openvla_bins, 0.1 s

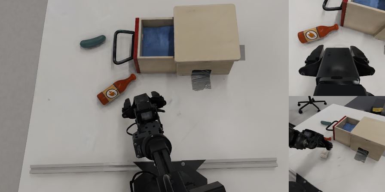R -6 13 716, -12 -34 93, 95 -30 1, 56. Camera 742, -9 -32 -94

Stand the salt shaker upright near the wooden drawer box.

128 129 129 127 128 128 255
